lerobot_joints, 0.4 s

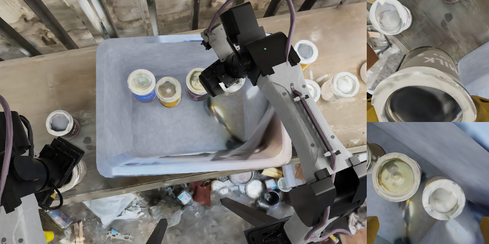R joints 4 114 106 -66 -3 -16, 442 -165 172, 27 8 -96, 35 -94 2, 93. L joints 7 98 105 -93 0 -35, 307 246 246, 8 1 -100, 67 -74 4, 72. Camera 219 11 885, 18 -5 -98, -29 -96 0
{"right_j1.pos": 4.4, "right_j2.pos": 113.6, "right_j3.pos": 106.2, "right_j4.pos": -66.4, "right_j5.pos": -3.1, "right_j6.pos": -15.6, "right_grip.pos": 99, "left_j1.pos": 6.8, "left_j2.pos": 97.5, "left_j3.pos": 105.1, "left_j4.pos": -93.2, "left_j5.pos": 0.4, "left_j6.pos": -34.8, "left_grip.pos": 77}

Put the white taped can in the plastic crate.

{"right_j1.pos": -1.6, "right_j2.pos": 115.5, "right_j3.pos": 120.8, "right_j4.pos": -78.8, "right_j5.pos": -2.6, "right_j6.pos": -14.6, "right_grip.pos": 100, "left_j1.pos": -0.6, "left_j2.pos": 96.2, "left_j3.pos": 110.0, "left_j4.pos": -94.0, "left_j5.pos": 0.1, "left_j6.pos": -31.2, "left_grip.pos": 71}
